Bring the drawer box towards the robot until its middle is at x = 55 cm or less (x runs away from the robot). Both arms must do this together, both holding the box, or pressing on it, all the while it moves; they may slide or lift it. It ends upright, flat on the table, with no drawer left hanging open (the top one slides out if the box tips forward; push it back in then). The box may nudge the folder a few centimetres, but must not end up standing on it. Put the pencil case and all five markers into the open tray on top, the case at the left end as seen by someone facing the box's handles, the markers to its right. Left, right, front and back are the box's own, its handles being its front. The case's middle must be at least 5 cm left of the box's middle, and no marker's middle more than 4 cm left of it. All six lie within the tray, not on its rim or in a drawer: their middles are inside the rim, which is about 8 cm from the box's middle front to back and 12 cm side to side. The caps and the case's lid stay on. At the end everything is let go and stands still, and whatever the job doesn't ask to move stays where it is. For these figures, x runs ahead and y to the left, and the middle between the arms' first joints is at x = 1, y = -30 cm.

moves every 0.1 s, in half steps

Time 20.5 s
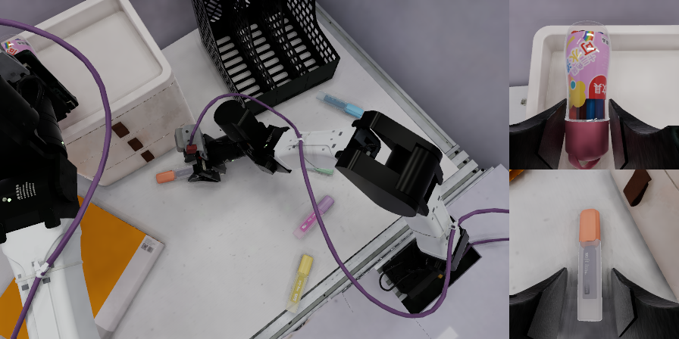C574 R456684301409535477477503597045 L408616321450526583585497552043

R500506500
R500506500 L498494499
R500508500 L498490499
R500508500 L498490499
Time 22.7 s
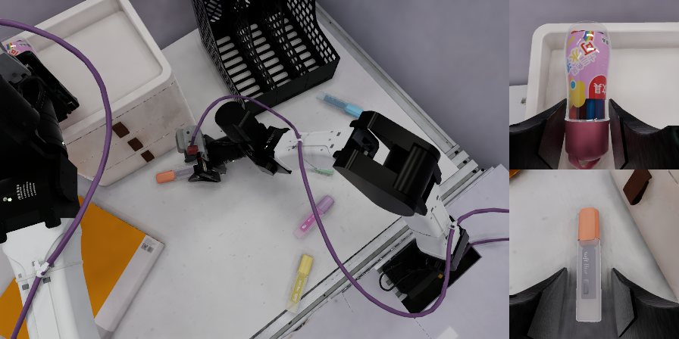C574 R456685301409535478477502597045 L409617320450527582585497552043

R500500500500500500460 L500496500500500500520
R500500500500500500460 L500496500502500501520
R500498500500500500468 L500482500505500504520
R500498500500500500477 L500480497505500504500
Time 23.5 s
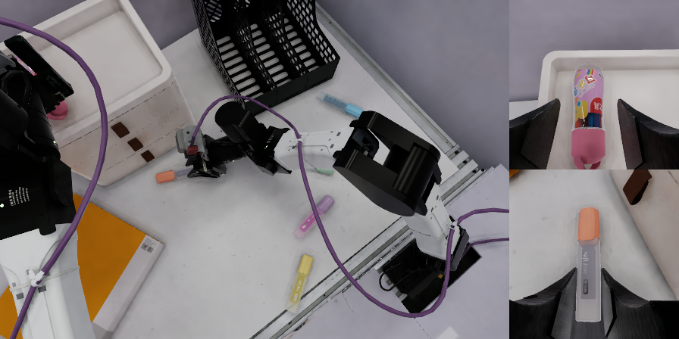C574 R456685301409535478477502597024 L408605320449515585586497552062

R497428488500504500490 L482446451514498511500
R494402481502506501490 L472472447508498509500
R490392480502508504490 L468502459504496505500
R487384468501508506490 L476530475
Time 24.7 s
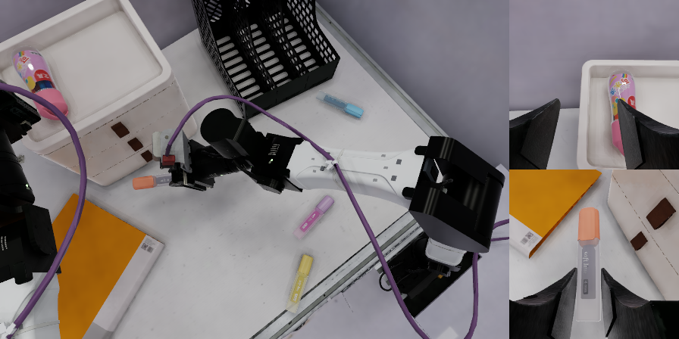C574 R453656289407535489488500599024 L400600308445503584584498555062

R487380488499520512490 L501542498494502498500
R487372488499524512490 L501546496494502498500
R488386489499520512490 L501542496492504497500
R490380493499522514490 L501540496492504497500
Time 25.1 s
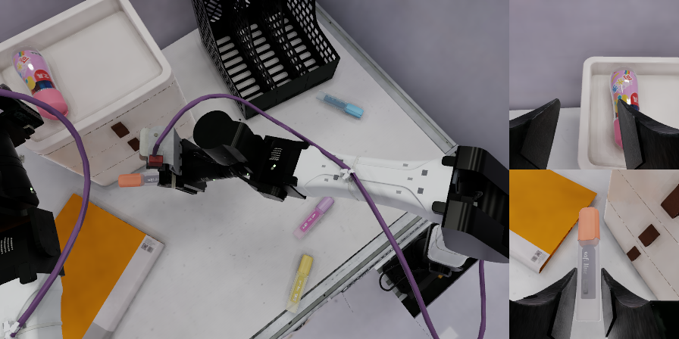C574 R451645287406533496496499600024 L400602307445502584584498555062

R494380501499524514490 L501536496494504498500
R494372505498530513490 L504540495494502498500
R496386502499522514490 L504540498491502498500
R496380512499526514490 L504542498491502498500
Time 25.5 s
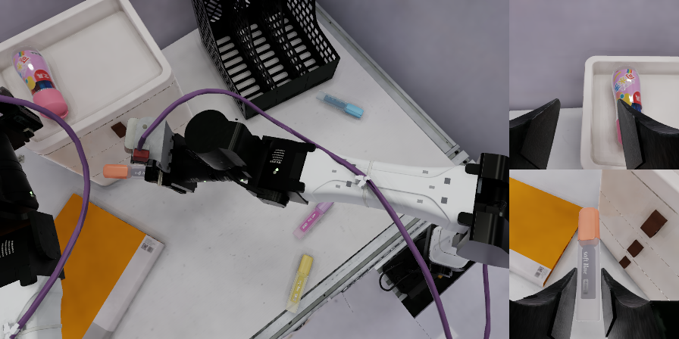C574 R450634288405530506506498600024 L399603306445501584584498555062

R499382524499532514490 L504542498491502498500
R498378533499536514490 L502546497492502497500
R494380548500540517490 L502550497491502496500
R492396561499544514490 L502548497491502496500
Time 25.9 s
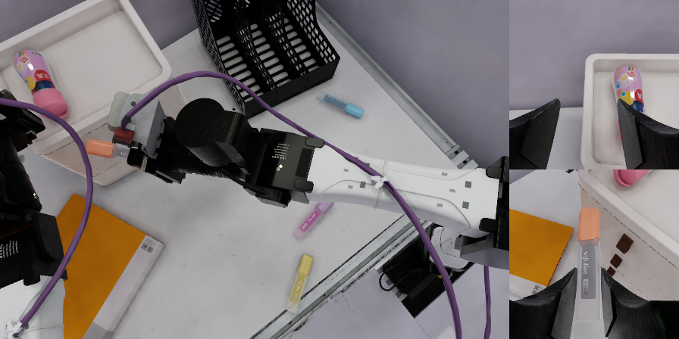C574 R448620293405525520520498598024 L399605306445501584584499555062

R494422558499538512490 L504546498492502497500
R487452568497540508490 L504540498492502497500
R484484578495542504490 L506536499492504497500
R478498589493544502490 L506532499492504497500
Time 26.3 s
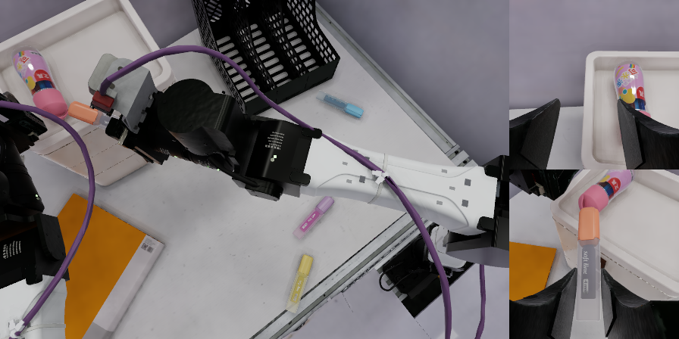C574 R445612301409520536536498593024 L399606306445501584584499555062

R480500597495546504490 L506534499492504497500
R485498604496548505490 L506534499491502496500
R488496606497550508490 L503532500492502497500
R491500596497546508490 L503524500494502498500
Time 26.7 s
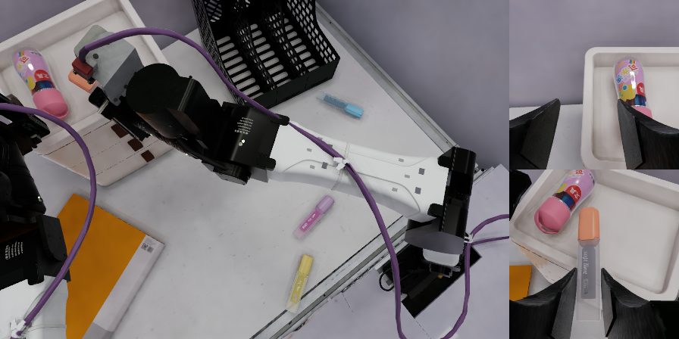C574 R440614314418521553554498584024 L399608306446503584584499554062

R493506590497544508490 L503520500494500498500
R498510576497538508490 L500512500
R501508568497536508490
R504506558497530508490
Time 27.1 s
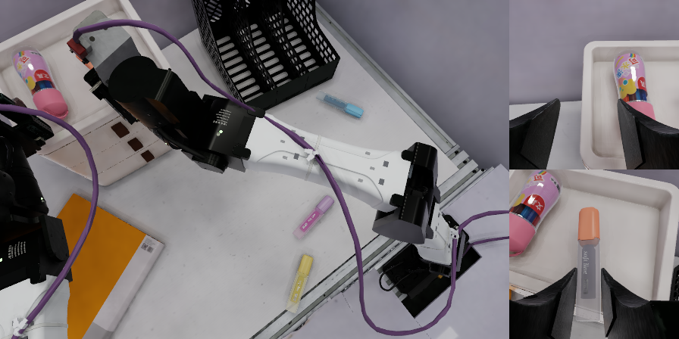C574 R438618324427521565567499575024 L400610306446504584584499554062

R503498552498528509490
R505496544498524509490
R506496539500522507490
R506496535498518506490
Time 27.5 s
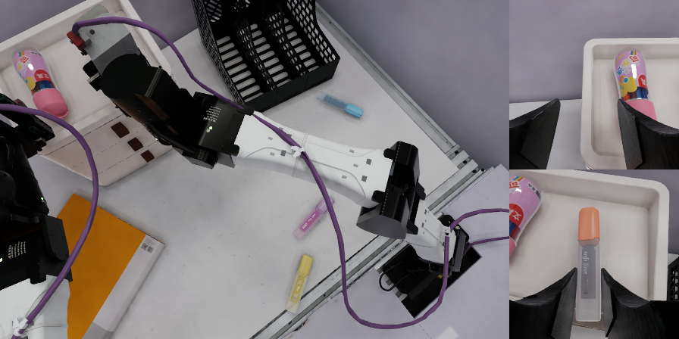C574 R438620328432520571572499569024 L400610306446505584584500554062

R506496532498518506490 L500496500
R504496531498516506490 L500494500
R506498529500516507490 L499494502
R505500526498516506490 L499494502
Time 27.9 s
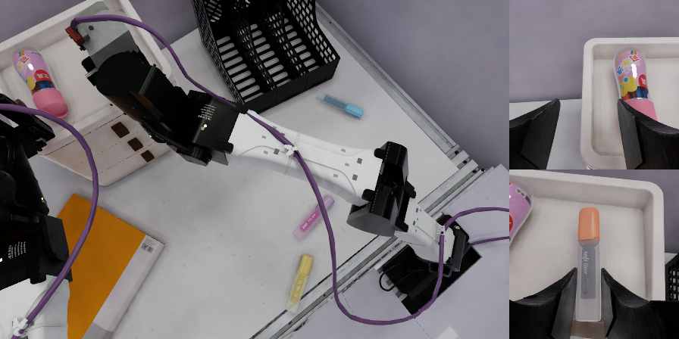C574 R437620331436519574575500566024 L400611306446506584584500554062

R505504526498516506490 L500494503
R505498524498514506490 L502496501
R507494518498510506490
R508488516498508506490
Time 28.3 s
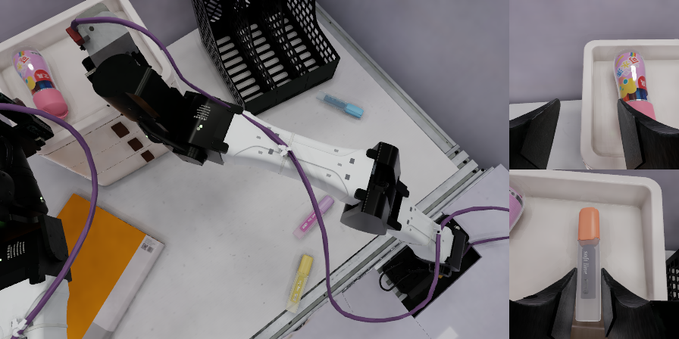C574 R437622332438520576578500563024 L400610306446505584584500554062

R508490513498508506490
R508488513498508506490
R508490513498508506490
R506490512499506504490
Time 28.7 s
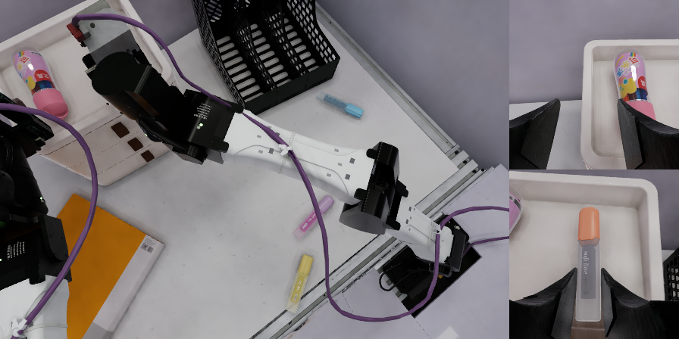C574 R437621333440519577579501561024 L400610306446505584584500554062

R506494509
R502498504
hold
R497502498
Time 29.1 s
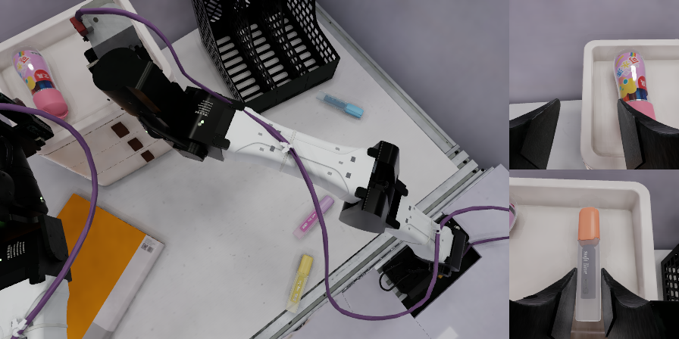C574 R438621335441519579580502560024 L400610306446505584584500554062

R497502498
hold
hold
hold
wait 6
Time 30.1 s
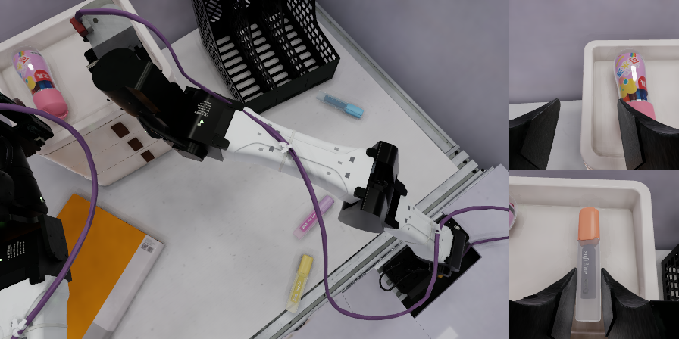C574 R438621335441519579580502560024 L400610306446505584584500554062

R500498497502500501514 L499510502497502498474
R500498497502500501513 L497518500494500495474
R500484497505500504513 L498530503490500493481
R501470498510500507500 L498540503486500492500
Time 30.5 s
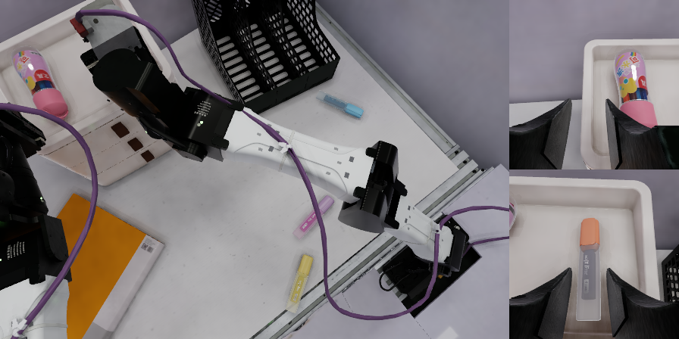C574 R438621335441519579580502560036 L400610306446506584584500554036

R503442500516500512500 L498546503484502491500
R506416499524500518500 L496548505484502488500
R528396509520504517500 L495546504486502489500
R550384517513504512500 L494544505486500489500
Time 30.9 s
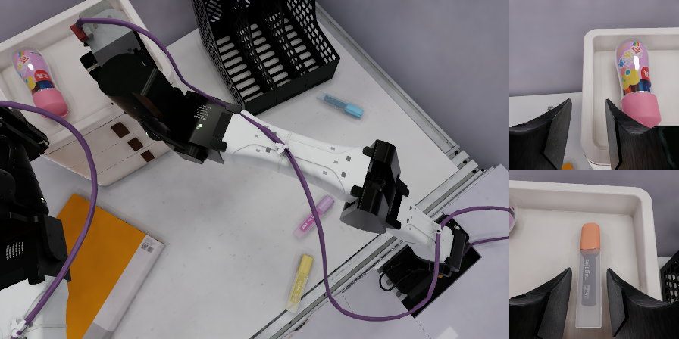C574 R437620336440513579580500560036 L400613305446511584584500554036

R567404528504508508500 L491548506486500489500
R577434538497508500500 L491548506486500489500
R575476544492508494500 L491552506487500488500
R563512540488506489500 L490556507487500488500
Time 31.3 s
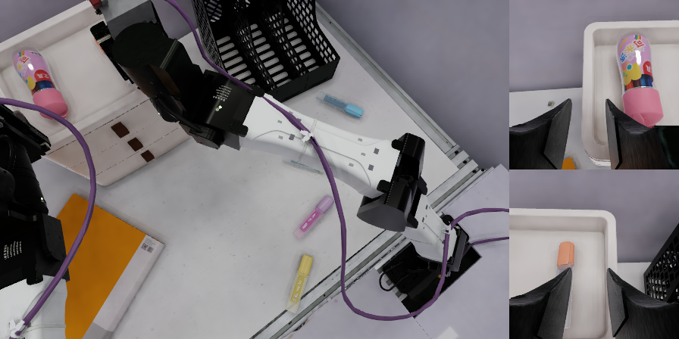C574 R446612341444512582583501556036 L400615305446514583584501554036

R545530524487504488500 L491552508488500489500
R531530508487500490500 L491544508490500490500
R523516500489500494500 L491538508492500491500
R520506500491500498500 L491532508493500492500
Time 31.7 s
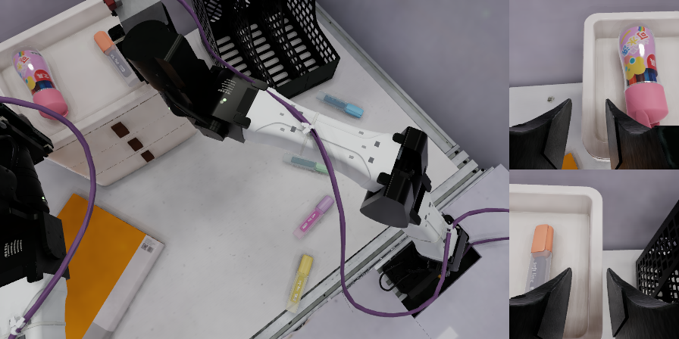C574 R449620344446520582583498555036 L400617304447517583584501554036

R518496499492500501500 L493530510495500494500
R517496500493500502500 L493532510493500492500
R516500499494500501500 L492532507493500492500
R514500498494500501500 L496524502495500494500
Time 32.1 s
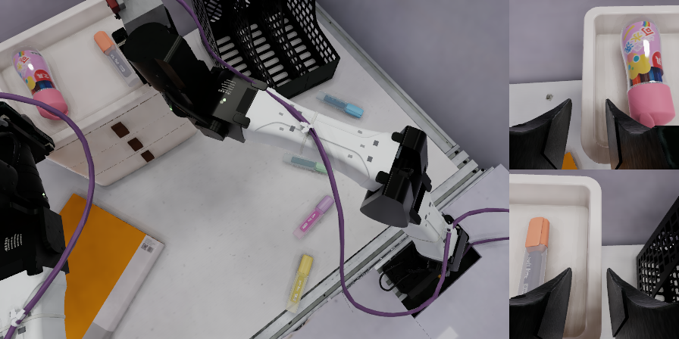C574 R449623344447523582584498555036 L399620305446520582584500555036

R512496497 L500510500
R511494498 L504496501
R511492498 L506492502
R511486498 L503492502
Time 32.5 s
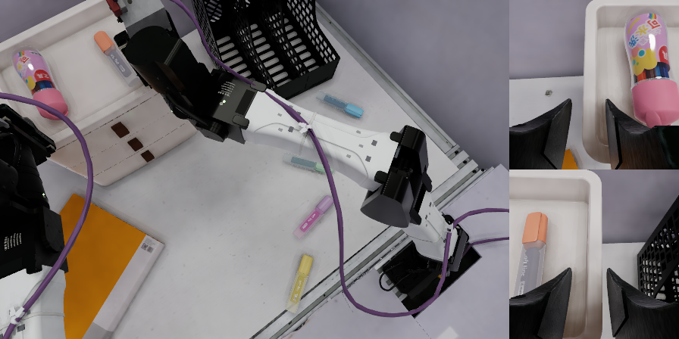C574 R449624344447523582584498555036 L398622305447522582584500555036

R511486498 L503492502
R511486498 L503492502
R511486498 L502492501
R511486498 L502494501
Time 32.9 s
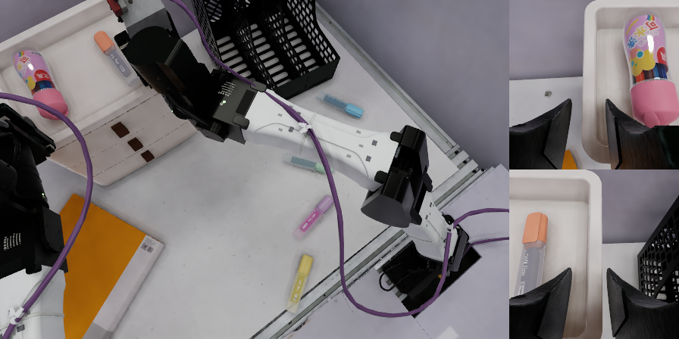C574 R449624344447523582584499555036 L399622305447522582584499554036

R511486498 L503496500
R508486499 L503496500
R507486498
R504488498
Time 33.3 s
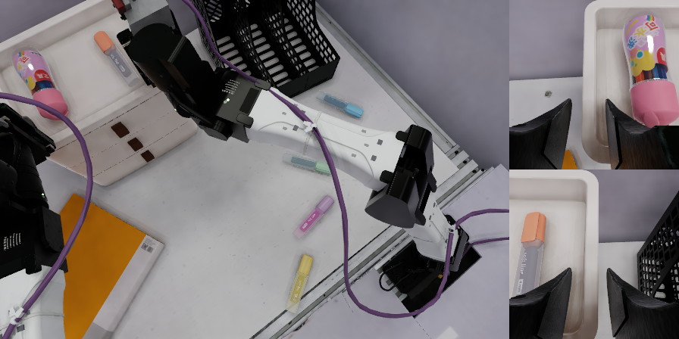C574 R450623344447524581584500555036 L399621305447522582584499554036

R503492500
hold
hold
hold
hold
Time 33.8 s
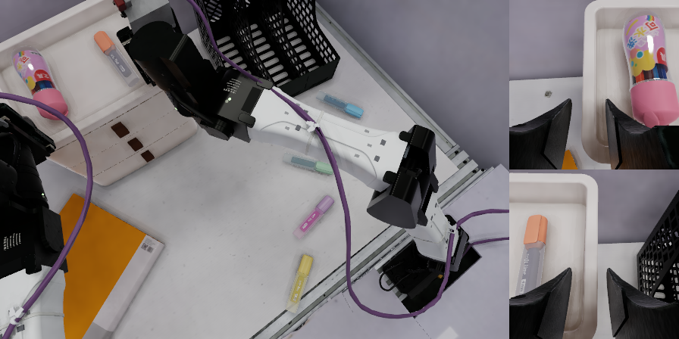C574 R451622344447523581584500555036 L399621305447522582584499554036

R500504503498500499464 L500498500502500501464
R500504503498500499464 L500498500502500501464
R502504501498500499477 L500498500502500501477
R502502501498500499487 L500498500502500501487
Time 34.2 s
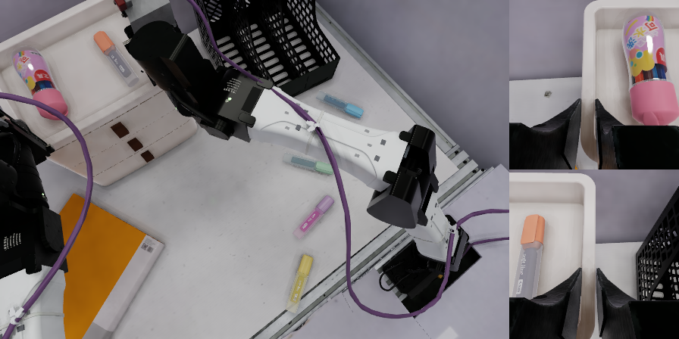C574 R451622344447523582584500554014 L399621305447522582584499554014

R500502503498500499487 L500498500502500501487
R502502501498500499487 L500498500502500501487
R502492501 L500488500500500500490
R502480501497500498490 L501476498
R502468501 L504464498497500498490
R502456501497500498490 L504452498
R502448501499498502490 L506446495497498498490
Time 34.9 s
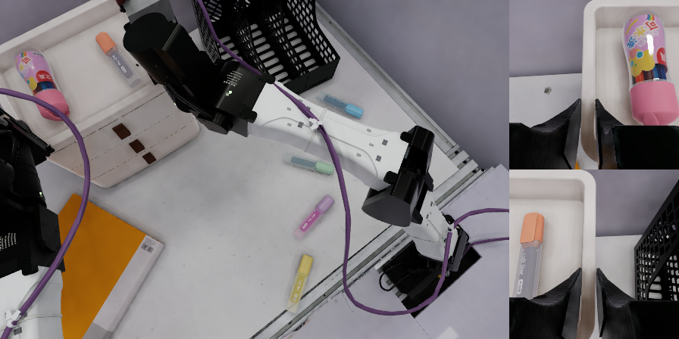C574 R452622343448529581584499554014 L400621305448525582584500554014

R502444501 L508442496
R500448503505498506490 L504446498
R495450506508498509490 L497448500506498505490
R492452507510498510490 L493450502508498506490
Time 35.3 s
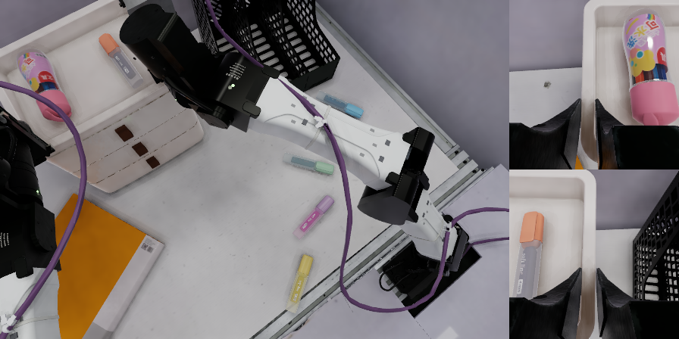C574 R454621342449534579584499554014 L401620304449530580584500554014

R488452509512498511490 L495450504508498506490
R488452509512498511490 L494450505511498506490
R488452509512498511490 L494450505511498506490
R488452509512498511490 L494450505511498506490
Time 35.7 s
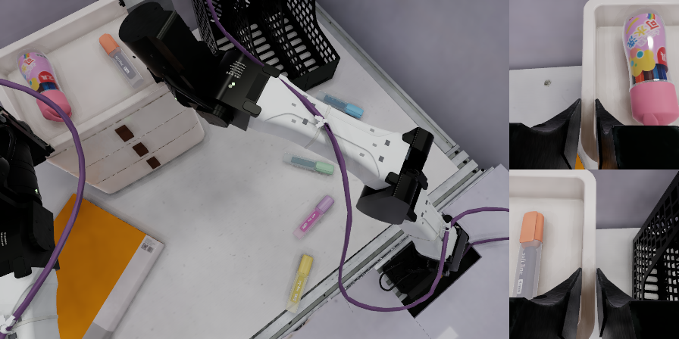C574 R454621342449535579584499555014 L401620304449531580584500554014

R488454509513498512490 L494452505512500507490
R490456507513498512490 L495454506512500507490
R490458507512500511490 L496456505512500507490
R491460506512500511490 L496456505511500508490
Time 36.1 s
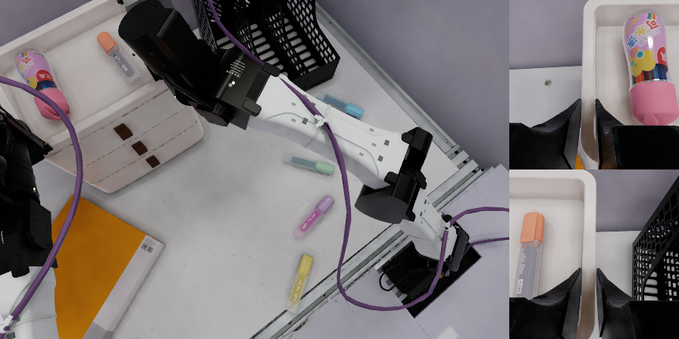C574 R453619343448533579583499555015 L401619304448531580584499555014

R494464505510500510490 L496460505511500508490
R495472504507500510490 L496468505510500507490
R498478503504502508490 L499474504508502506490
R500486500501502506490 L500480503506502505490
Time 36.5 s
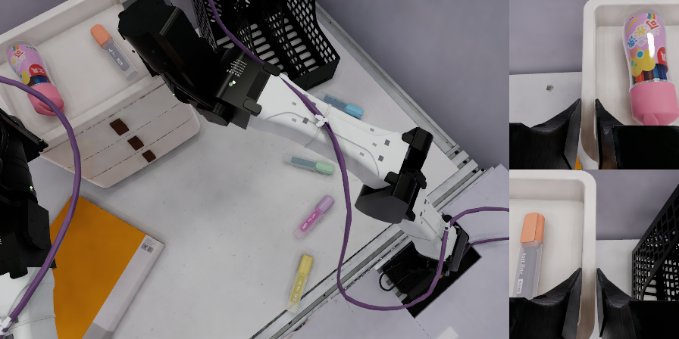C574 R452616344447529580583498556015 L400616304447528580583499556014

R501490498 L502484501
R502492497 L502488501
R502492497 L502488501
R506492495 L507488498
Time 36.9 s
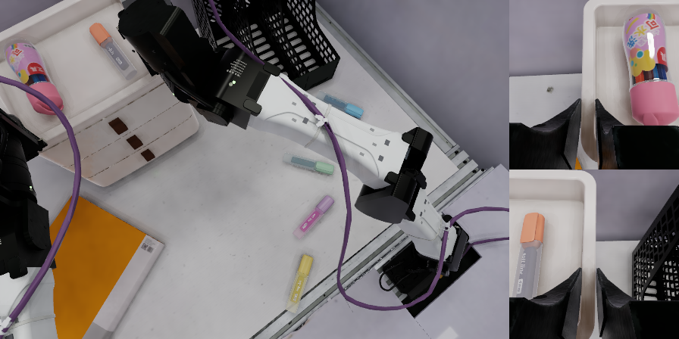C574 R452616344447528580583499556014 L400616305447527580583500555014

R510492493 L511488496
R521492488497500500490 L524490488500500500490
R530492483 L534492481
R546490475497498500490 L548494469500496497490
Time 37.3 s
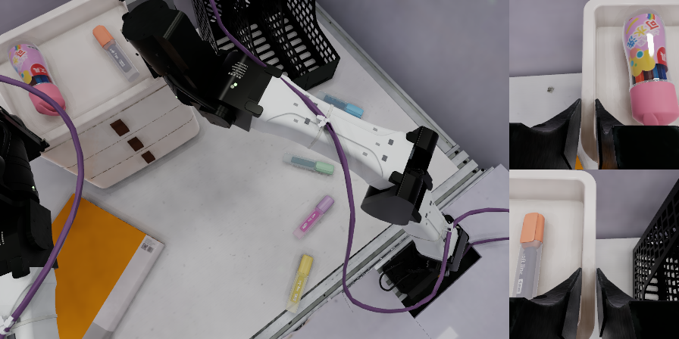C574 R454618343448529580583500555014 L401617304447528580584501555014

R556484469498494499490 L561492458501494496490
R562476464499492502490 L568484449502492497490
R563470462502492504490 L572478444506492499490
R561470458504490505490 L573478440507490500490
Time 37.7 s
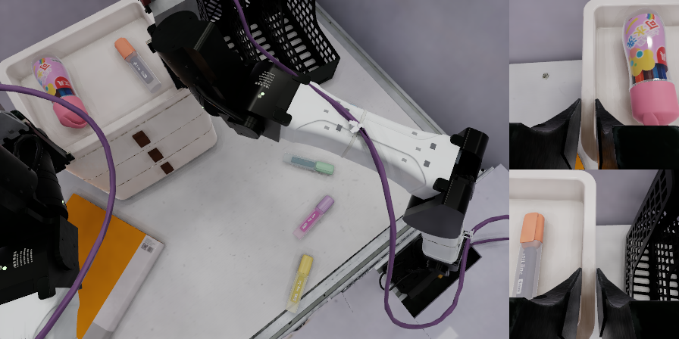C574 R463618338447532579583499556014 L412617299447529579583501555015

R561476458504490505490 L571484438506490499490
R560482457505490504490 L570492437505488496490
R556488455503490502490 L568500436504488495490
R552494454503490502490 L564508435502488494490
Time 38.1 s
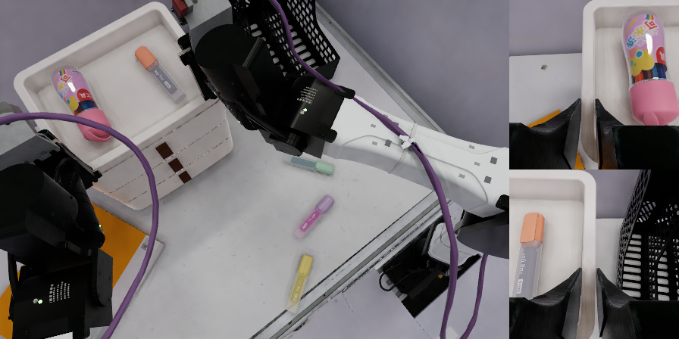C574 R473616333445530578582500557014 L422615293445527579582502557015

R546498455502490501490 L558512436502488494490
R538504459502490501490 L550516440501488496490
R532508461502490501490 L542522444499488494490
R523518470500492500490 L531530456499490494490
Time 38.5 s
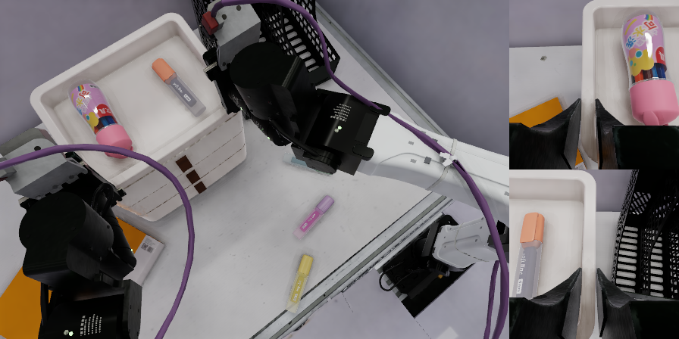C574 R481616327443529577580500559014 L431614285443525578581501558015

R514524475500492500490 L520538463498490493490
R502534484500494500490 L510546473499492494490
R497536488502494501490 L504550478499492494490
R494536491502494501490 L502548481499492494490
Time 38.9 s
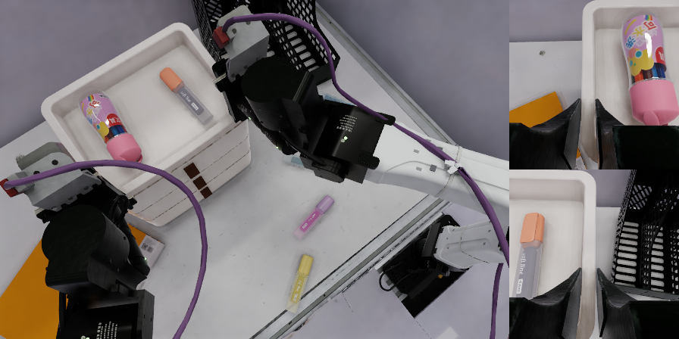C574 R483620325443529576580500560014 L433618283443525578581501559015

R496524492 L500538483499492494490
R496516492 L500530483501492496490
R496520492 L502532484500494497490
R498524493 L502536484500494497490
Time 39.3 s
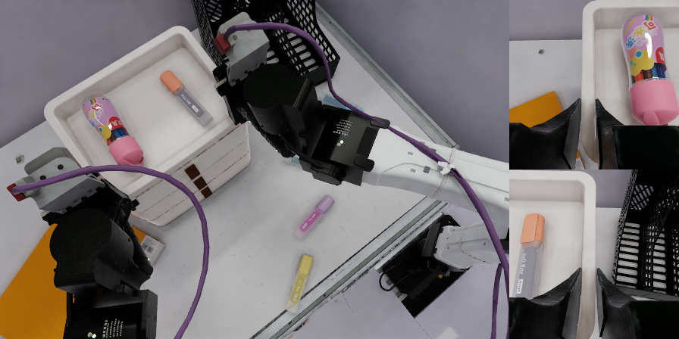C574 R483621325442527577580500560014 L433620283443524578581500559015

R499530492500496500490 L502540484498494496490
R498530489 L502538484498494496490
R498528489 L503536482495494496490
R500528490498496496490 L503534482494494495490
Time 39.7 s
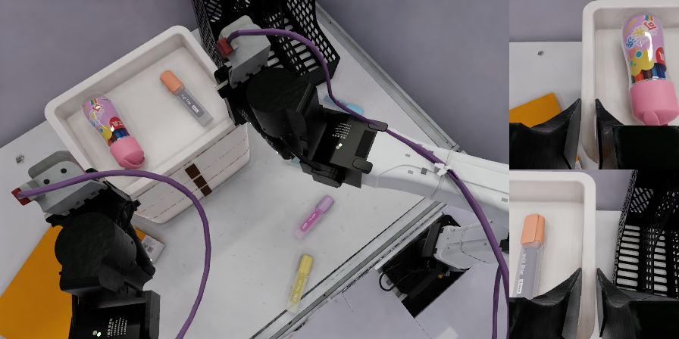C574 R482622325441525577580500560014 L433621283442522579581500559015

R500526490495496496490 L503534482494494495490
R500526490495496496490 L503534482494494495490
R500526490496496495490 L503534482494494495490
R499526492495496496490 L502532484494494495490
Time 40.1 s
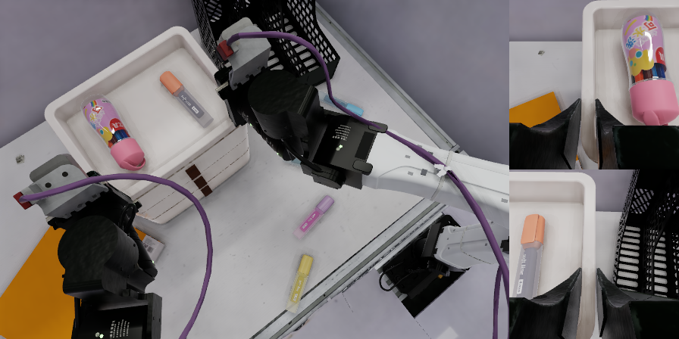C574 R482622325441524577579500561014 L433621283442521578580499560015

R500526493494498495490 L501530488492496494490
R501526496494498495490 L500530490491496496490
R501526496494498495490 L499528492491498496490
R501526496494500495490 L499528494491498496490
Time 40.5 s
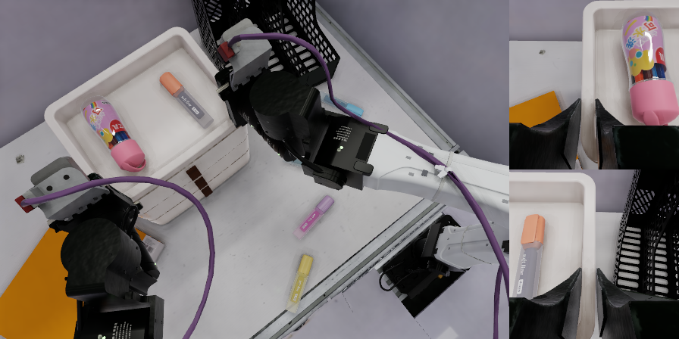C574 R482622325440524577579500561014 L434621282441521578580499561015

R501524496495500494490 L499528494491498496490
R501524496495500494490 L499528494491498496490
R503524500495500494490 L499526494491500496490
R503524500495500494490 L499526494490500497490
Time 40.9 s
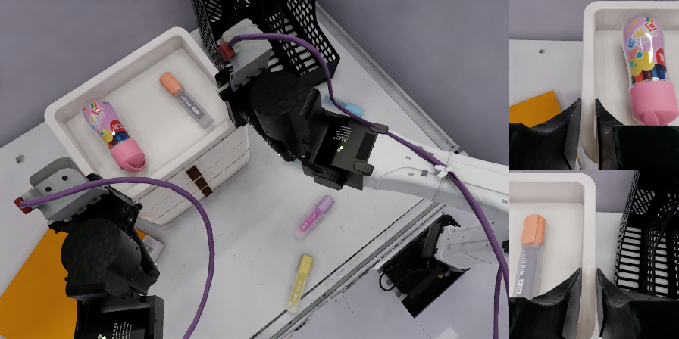C574 R482622325440524577579500562014 L434621282441521578579498561015

R504522498495500494490 L499526494490500497490
R501524496495500494490 L501526496490500497490
R502522497495500494490 L501526496491500498490
R502522497495500494490 L501524496491500498490
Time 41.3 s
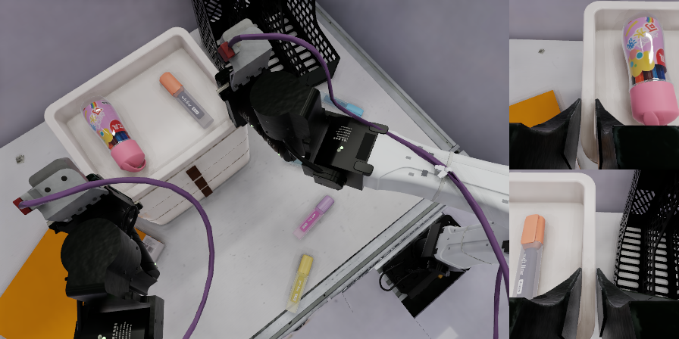C574 R482622325440524577579500561014 L434621282441521578579497561015

R503522500495500494490 L501524496490500500490
R502522497495500494490 L501524496490502500490
R502522497495500494490 L501524496490502500490
R502522497495500494490 L501522496490500500490
R503520500495500494490 L502522497490502500490
R501520498495500494490 L502522497490502500490
R502520497495500494490 L501522496490500500490
R501520496496500495523 L502522497490502500523
R501520498496500495523 L502520497490502500523
R503506500498500493521 L501510496490502500521
R499476504 L502484504
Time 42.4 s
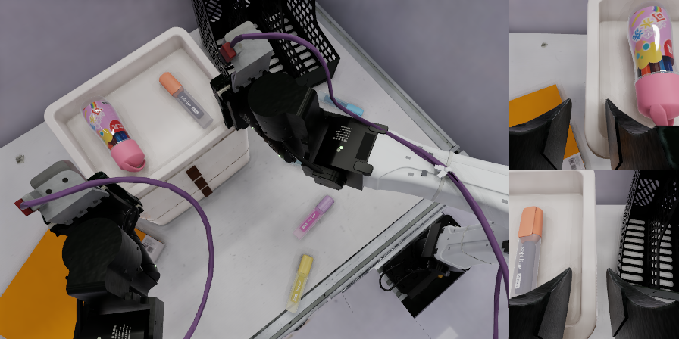C574 R483624324441528576579503561036 L433623280440524576578499562037

R499452504506500495500 L501460506
R499426504508498496500 L502436507
R497382508510500500500 L503394510
R496342509512500504500 L502356514509502504500
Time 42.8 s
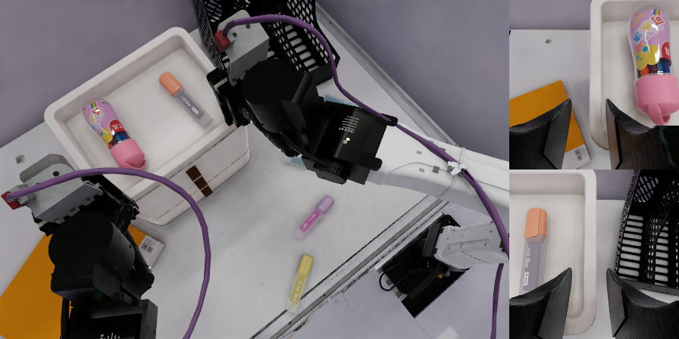C574 R483618323441532574579502562036 L434616279440528575578501562037

R497344510514500505500 L521360508510510503500
R503372510512498504500 L542392501506516505500
R527450510508494496500 L565460494498524503500
R544506515506488492500 L583492490493530502500
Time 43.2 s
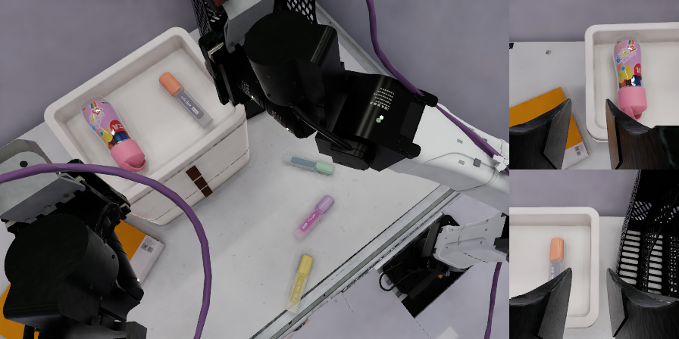C574 R483604323439532573578503563036 L439604277444529578581501558037

R563528522507484490500 L587496488499532502500
R578514523511482496500 L584502488502530504500
R572480517518478506500 L580514493503530502500
R564468511522474511500 L578522499502528504500
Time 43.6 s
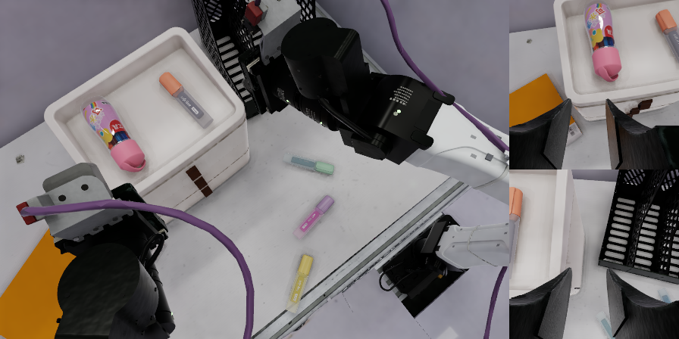C574 R497619325440544566575502566036 L452609272456534583589503546037

R551474508523472512500 L576524502503528502500
R540482507524470511500 L576520502504528501500
R529494502524470511500 L575518504507528500500
R521500498524468511500 L575514504510528500500
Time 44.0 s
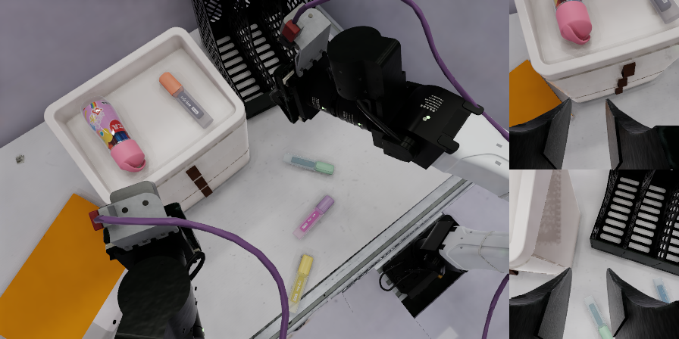C574 R507629323435549558568504573036 L463619268466541585594505535037

R515502496526468512500 L574514505511528498500
R510500497528470513500 L575514506511528498500
R505500496530470513500 L574512508512526497500
R502502497530470513500 L576514509512526497500
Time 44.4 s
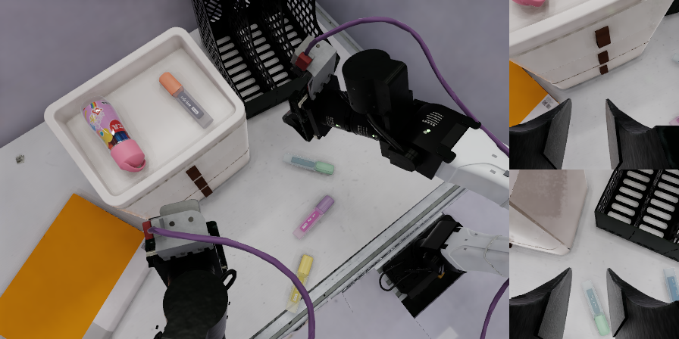C574 R513642319430553548560506580036 L473628264477547585597506523037

R502502497530470513500 L577514508514526495500
R503504500532472514500 L577514508515526494500
R503506500532472514500 L577514508515526494500
R500506500532470514500 L578512509514526491500
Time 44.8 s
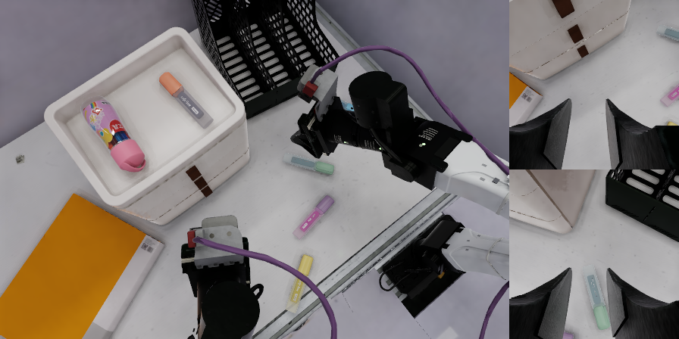C574 R517654314427556539552509585036 L483638260488551585599507511037

R500506500532470514500 L578512509514526491500
R499508502534470515500 L580514507514526491500
R499508502534472515500 L581516506513526490500
R496504505534474515500 L582516504514524488500
